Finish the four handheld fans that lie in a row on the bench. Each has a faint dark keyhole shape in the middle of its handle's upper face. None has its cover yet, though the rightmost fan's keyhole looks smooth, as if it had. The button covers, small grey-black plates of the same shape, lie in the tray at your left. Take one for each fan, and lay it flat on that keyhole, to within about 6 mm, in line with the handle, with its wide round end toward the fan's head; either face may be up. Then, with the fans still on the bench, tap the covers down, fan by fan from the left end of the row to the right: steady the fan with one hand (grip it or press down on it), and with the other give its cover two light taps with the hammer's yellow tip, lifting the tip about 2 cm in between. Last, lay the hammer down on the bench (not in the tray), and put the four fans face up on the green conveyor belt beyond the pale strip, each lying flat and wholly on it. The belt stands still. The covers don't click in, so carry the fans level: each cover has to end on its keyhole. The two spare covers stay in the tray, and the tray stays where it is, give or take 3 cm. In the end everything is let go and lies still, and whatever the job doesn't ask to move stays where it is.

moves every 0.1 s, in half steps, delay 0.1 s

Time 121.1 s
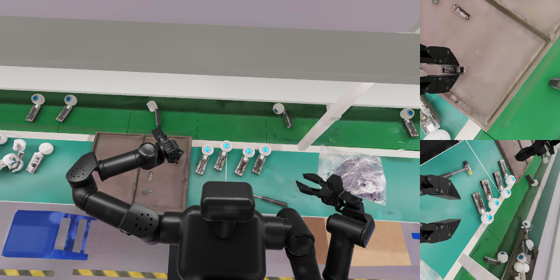C568 R600777313454571554576501565043e596754202 L451812348500600500585500553017e382723296

R479524489494490498500 L512488503502510501490
R485516494496492498500 L507490503502508501490
R485516494498494499500 L509494504500508500490
R482520491497492497500 L512496503500510500490
R480522490497490497500e507476488 L514494503502510501490
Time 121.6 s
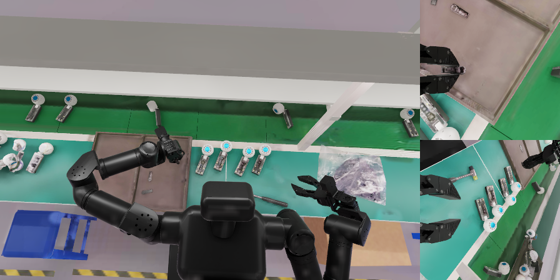C568 R595781311452573548571501570043e597750200 L453811348501600500589500545017e383723297

R478522491497490497500e511474489 L514494503502510501490
R479524487494490498500 L514496502502512501490
R479524489494490498500 L513496501502512501490
R480522492497490497500 L513496501502510501490
R485516494499492497500 L510496502500508500490
